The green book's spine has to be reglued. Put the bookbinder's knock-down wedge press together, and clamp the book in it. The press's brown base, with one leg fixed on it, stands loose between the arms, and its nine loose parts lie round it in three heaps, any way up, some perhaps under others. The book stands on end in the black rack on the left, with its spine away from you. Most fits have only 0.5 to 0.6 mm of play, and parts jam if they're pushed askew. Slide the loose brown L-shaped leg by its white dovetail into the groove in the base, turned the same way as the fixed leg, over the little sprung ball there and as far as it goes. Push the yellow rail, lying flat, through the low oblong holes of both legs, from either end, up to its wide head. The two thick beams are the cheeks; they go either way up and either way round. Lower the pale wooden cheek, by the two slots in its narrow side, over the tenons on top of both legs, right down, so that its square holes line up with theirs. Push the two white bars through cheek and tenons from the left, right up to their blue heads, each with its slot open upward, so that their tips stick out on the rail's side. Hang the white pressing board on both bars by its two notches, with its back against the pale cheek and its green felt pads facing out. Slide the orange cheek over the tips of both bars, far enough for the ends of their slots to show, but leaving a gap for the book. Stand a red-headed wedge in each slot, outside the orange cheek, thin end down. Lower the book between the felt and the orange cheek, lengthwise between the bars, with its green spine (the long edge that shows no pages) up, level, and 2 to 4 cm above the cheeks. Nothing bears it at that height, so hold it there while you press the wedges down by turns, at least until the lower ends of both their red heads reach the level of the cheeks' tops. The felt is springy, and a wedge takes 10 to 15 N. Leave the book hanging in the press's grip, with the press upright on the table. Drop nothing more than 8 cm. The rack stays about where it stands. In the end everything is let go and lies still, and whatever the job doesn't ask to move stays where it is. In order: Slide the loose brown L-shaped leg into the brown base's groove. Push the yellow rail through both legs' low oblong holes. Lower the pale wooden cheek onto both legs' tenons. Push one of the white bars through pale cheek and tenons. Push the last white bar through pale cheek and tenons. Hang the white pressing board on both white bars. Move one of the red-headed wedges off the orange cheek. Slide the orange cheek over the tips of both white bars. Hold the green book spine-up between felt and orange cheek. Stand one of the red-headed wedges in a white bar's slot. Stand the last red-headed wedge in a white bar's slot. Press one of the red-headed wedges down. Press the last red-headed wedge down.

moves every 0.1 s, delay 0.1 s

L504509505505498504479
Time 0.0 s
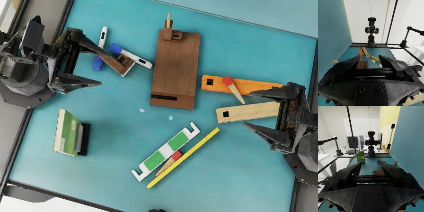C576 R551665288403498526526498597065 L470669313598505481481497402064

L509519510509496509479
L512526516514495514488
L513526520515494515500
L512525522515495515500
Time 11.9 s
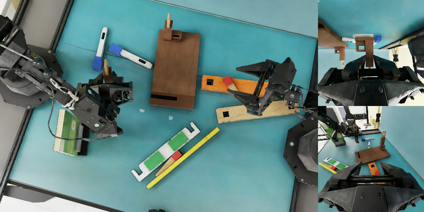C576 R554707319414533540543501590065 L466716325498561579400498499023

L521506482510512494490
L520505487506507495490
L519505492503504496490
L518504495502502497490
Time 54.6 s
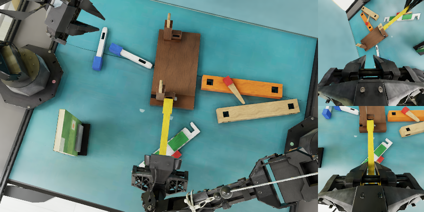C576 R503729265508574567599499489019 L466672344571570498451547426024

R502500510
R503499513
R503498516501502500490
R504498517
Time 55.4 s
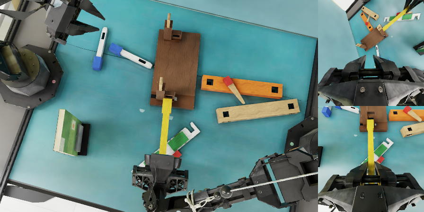C576 R504730265507574567600499490019 L466672344571570498451547426024

R500500502
R500498503
R501497503500502500490
R501494501
R501494500500503500490
R500495500
R499496500
hold
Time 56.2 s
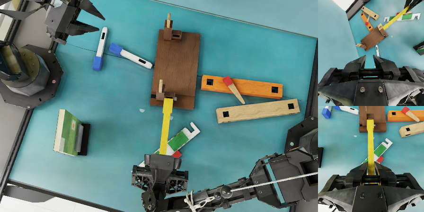C576 R504729265508574567599499488019 L466672344571570498451547426024

hold
hold
hold
hold
hold
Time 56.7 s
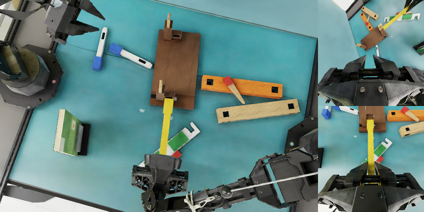C576 R504729265509574567599499488019 L466672344571570498451547426024

R500500502500500499490
R500500500
hold
hold
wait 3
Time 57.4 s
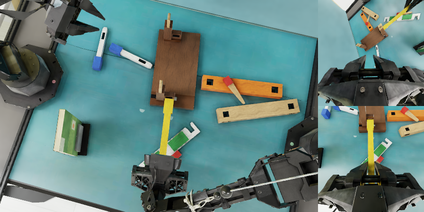C576 R504729265509574567599499488019 L466672344571570498451547426024

hold
hold
R501501500500499500490
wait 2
R502501501
hold
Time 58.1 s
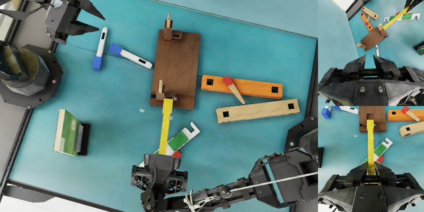C576 R503729265509574566599499488019 L466672344571570498451547426024

hold
R500498500
hold
hold
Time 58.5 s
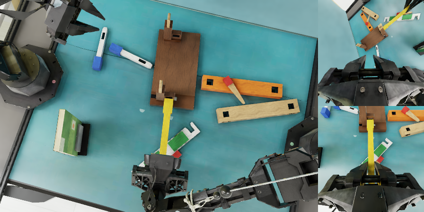C576 R504729265509574567599498488019 L466672344571570498451547426024

R500498500
R499498500
R500498500
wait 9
R500500502
R500500503
R500501504
R501501505
R501501505
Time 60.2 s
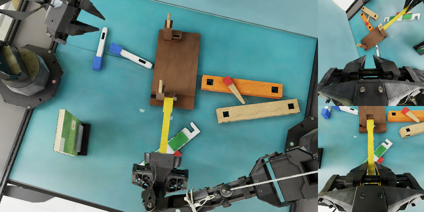C576 R504729266509574567599499488019 L466672344571570498451547426024

R501501506
R501500507
R501501509
R500500500
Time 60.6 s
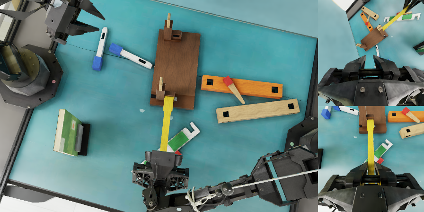C576 R504729267508574566599499489019 L466672344571570498451547426024

R500500500500500500490
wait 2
R499500499
R498501496
R498501495501501499490
R498502493
R498503492
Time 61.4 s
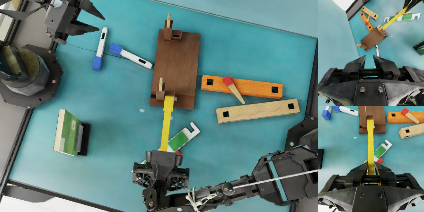C576 R504728267508574566599499489019 L466672344571570498451547426024

R498506494
R499507494
R499507494
R499506494
R499506494
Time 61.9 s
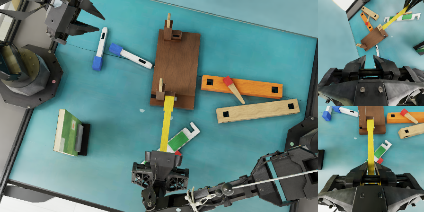C576 R504727267509574567599499488019 L466672344571570498451547426024

R499505495
R500503497
R500501498
hold
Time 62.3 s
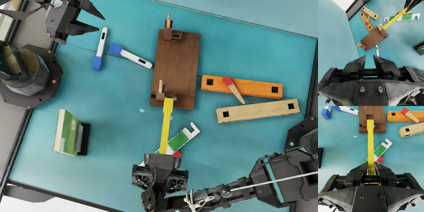C576 R504729266509574567599499488019 L466672344571570498451547426024

hold
hold
hold
hold
hold
hold
R500500501
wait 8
R500500502
R501499502
R501500503
R501500504
R501499506
R501499509
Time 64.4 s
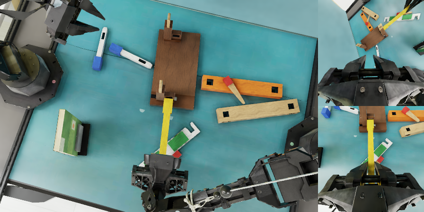C576 R504729265509574567599499489019 L466672344571570498451547426024

R501498510
R500496511
R500496513
R500495513
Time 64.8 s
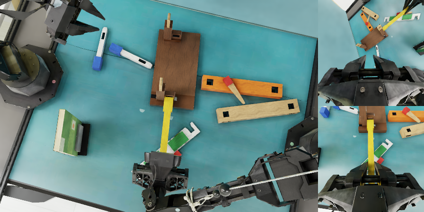C576 R504730267509574567599498489019 L466672344571570498451547426024

R500494513
R500500500500500500490
R500500500
hold
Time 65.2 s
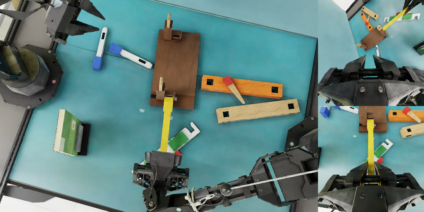C576 R504730267508574566599498490019 L466672344571570498451547426024

hold
R499498499
R499496498
R497495495
R497496494500501500490
R497497495
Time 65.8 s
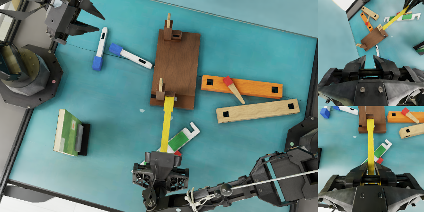C576 R504729267509574567599498489019 L466672344571570498451547426024

R498499495
R499500496
R498501497
R498500497
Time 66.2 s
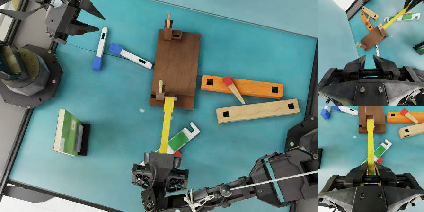C576 R504729266510574567599498488019 L466672344571570498451547426024

R498500496
R499500498
hold
hold
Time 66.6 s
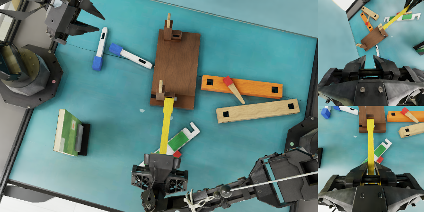C576 R504729265509574567599498488019 L466672344571570498451547426024

hold
hold
R499497490 L492495505499499501514
R498493481 L484490509498498503514
R500484472499500501490 L479484511494495508508
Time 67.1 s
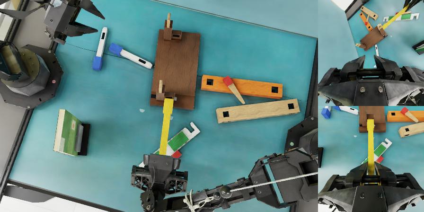C576 R503728264509574566599498488019 L465672344570571497450545426033

R502476469499500503490 L477482508491494512500
R501479479499501503490 L485487504493496509500
R505471490498501505490 L491492502494496508500
R510461498497503507490 L494496500494495509500
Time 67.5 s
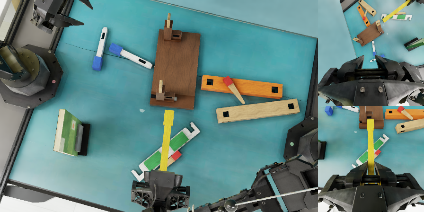C576 R504724255509574566599498489019 L458668347563578495451535420037

R514453501497503509490 L494496500493495511500
R513464502498503506490 L495497499495497508500
R516467501498502505490 L497497499496497509500
R519466501497502506490 L498497499496495510500
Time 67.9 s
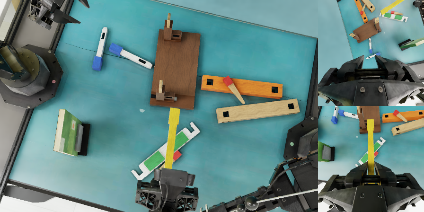C576 R507711254504577563599506487019 L456667347554584492453522414037

R522460501497502507490 L498497499495495511500
R517470502498502506490 L498498499497497508500
R520474504498503505490 L499498499498496508500
R523472504497503505490 L500498499498494510500
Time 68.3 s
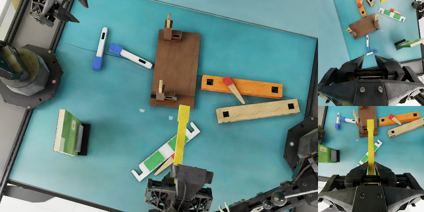C576 R513700254500579561598512484019 L456666347544589491457512410037

R527465505497502506490 L500498499497493512500
R520476503498502504490 L500498499499496508500
R521479504498502504490 L500498500500495508500
R526479506497502505490 L501498500500493509500
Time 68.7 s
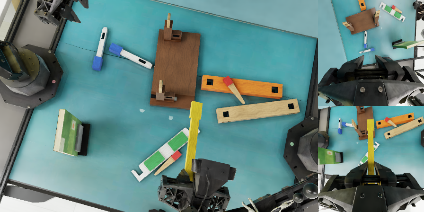C576 R520690255496581558597518482019 L456666347534593491464504407037

R531472506496502506490 L502498499500492510500
R523480505498502504490 L502498499501495507500
R524484506497502504490 L502497499502495507500
R529484507497502504490 L504497500503493508500
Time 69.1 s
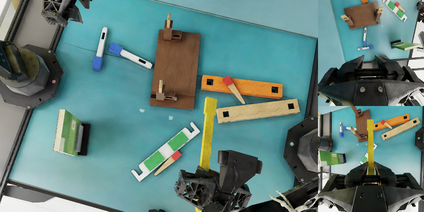C576 R528681257492583555595523479019 L457667347525597492472500404037

R534480509496503505490 L504498499503492510500
R526487506497502504490 L503497499503495507500
R527489507497502504490 L504497499504494506500
R531490509496502504490 L505496499505491507500
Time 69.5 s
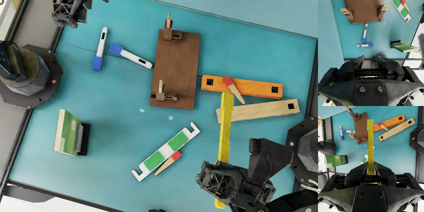C576 R537673259487585551592529475019 L459667347515599496482499402037

R536487510496502505490 L507497498505490508500
R525494508497502502490 L504497498504494505500
R526498507497501502490 L505496499505494504500
R531500509496502502490 L507496498507492505500
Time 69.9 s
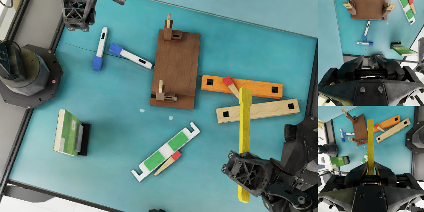C576 R547668262483587546590533471019 L461667346507600501492502400037

R538498511495503504490 L509496497508490506500
R527500508497502502490 L506496497506494504500
R527504508497501501490 L507496498507494503500
R531507509496502501490 L509495497509492503500
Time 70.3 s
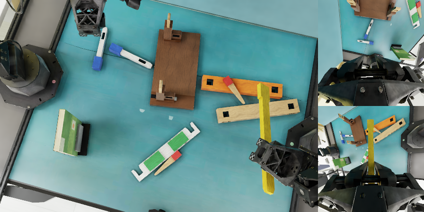C576 R558664266478588541587537467019 L464667345500600508502508400037

R537507511494502503490 L511495495510490503500
R526508508496502501490 L507495496507494502500
R525512507496501500490 L507494496508493501500
R530516508495502500490 L509494495510491500500
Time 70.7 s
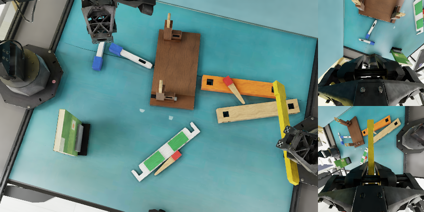C576 R569664269473590536584540463019 L468667343495599515511515402037

R536517510494502501490 L512494492512490500500
R524515506496502499490 L507494494509494500500
R523519504495501499490 L507494494509494499500
R528523504494502499490 L509493493510492498500
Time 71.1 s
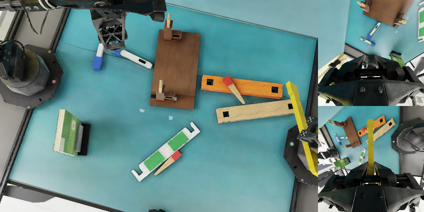C576 R580666272470591529582540459019 L472667340491597524520525405037

R533526506492502499490 L512493490512490497500
R522521504495502498490 L508494493509494498500
R521524498493501496490 L508493492509493497500
R524528493491498495490 L510493490511491495500
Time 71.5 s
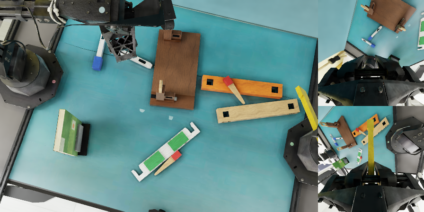C576 R591672274467592519580538454019 L476667336489594533531535411037

R526529491490498494490 L512493488512491495500
R511518481489496490490 L514493482514490493500
R496508471487493485490 L516492479516488491500
R478499471487493484490 L515492477516489489500
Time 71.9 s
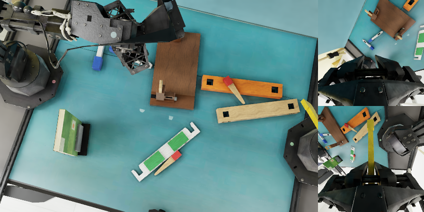C576 R599677270471596505585528455019 L482668330489589544544544422037

R466493475488495486490 L513491479514491489500
R462491479490495488490 L510491482512492490500
R459493484489495489490 L509492483511493489500
R456494488488496490490 L508492482511493489500
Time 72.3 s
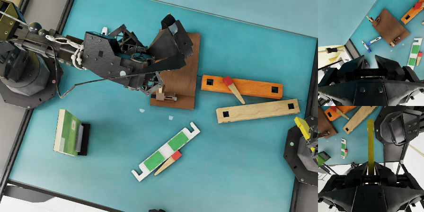C576 R590674261484598490591511460019 L487668322492583556557550434037

R454495492488498491490 L508491481511493488500
R466498495491500493490 L505490487508495491500
R466499499490499495490 L504491487507496490500
R461498502488500496490 L505491485508494488500
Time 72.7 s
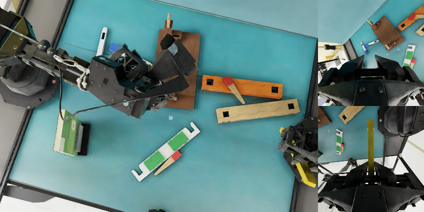C576 R577672259492597478593499464019 L490669315495578563566550443037

R454497505486500495490 L506492480509494486500
R467500504489501496490 L503491486507496490500
R469498508488501498490 L503491485507496489500
R466495513485502500490 L504491483507494486500
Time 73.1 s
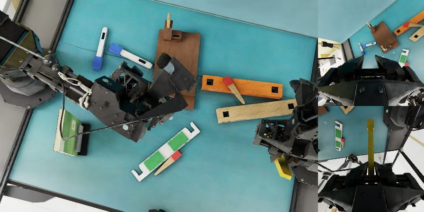C576 R567670260496594468594493465019 L492670308499573568573547450037

R462495517484502500490 L504491480508494485500
R467489523482503502490 L504494473508495484500
R473482526481504504490 L504495470508495481500
R482484522485504504490 L503493477507496484500
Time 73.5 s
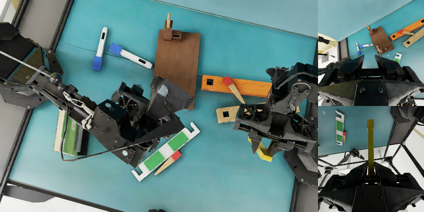C576 R555666265494586450594488468019 L495672299505567574584538460037

R493479519485503505490 L502494476506497484500
R501472516484502507490 L503495476506496483500
R504472516485502506490 L502495477505496484500
R495479517484501506490 L501499473505497482500
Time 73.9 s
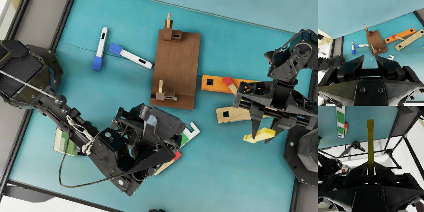C576 R554658272487576437594489467019 L497676290512560579590526466037

R486484516483499507490 L501501470505497480500
R485489514485499507490 L501499475504498483500
R479496515485499506490 L502503475503499484500
R472501517484499507490 L504507475503498483500
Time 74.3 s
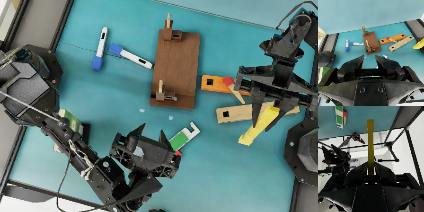C576 R552652276483565426595491470019 L498680280519554582594513470037

R471503517484499506490 L504509476502498484500
R468508518484500506490 L505507481501500487500
R465511518483500506490 L506506486501500489500
R465513518483501506490 L506504490501500491500
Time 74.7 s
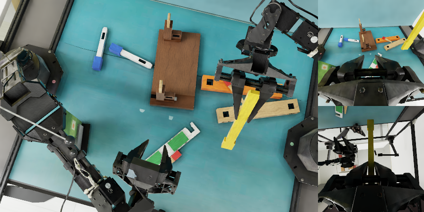C576 R542654281482549415597493475019 L501690271525548584596499472037

R465516518484502505490 L506502495500500493500
R466518518485503505490 L505498496500500494500
R465520517485503505490 L505498498500500495500
R475513512489503504490 L503493498500500496500
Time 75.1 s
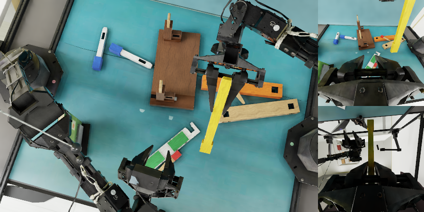C576 R532660286480535409597493476019 L503695269527546584596495472037

R476515511489504504490 L501487500499500496500
R473519511488504504490 L500483501499500496500
R471523510488504503490 L499483501499500496500
R472522508489504503490 L499483501499500496500
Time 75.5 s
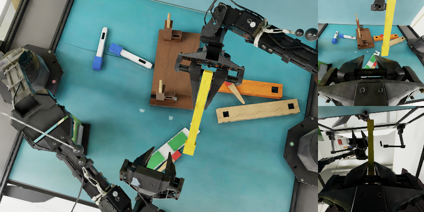C576 R524666290476523406596494474019 L504698268528546584596495471037

R475519506490503503490 L499483501499500496500
R479517505491503502490 L499484502499500496500
R486509504494503502490 L499486501
R488507503495503502490 L498491501
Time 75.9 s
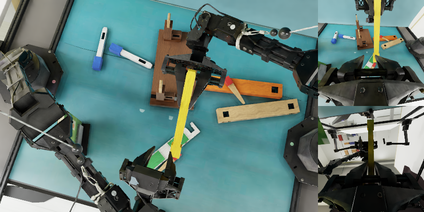C576 R516675292473513404596492472019 L504695269529546584596492472037

R489507503495503502490 L499496500
R489508503495503501490 L499500500
R490506502496502501490
R491504502496502502490
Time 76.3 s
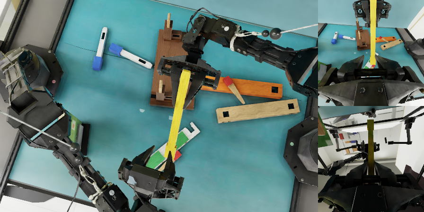C576 R513679293471509405595491471019 L504694269529546584595491472037

R492503501496502502490
R492504502496502501490
R493504502496502501490
R494502501497502502490
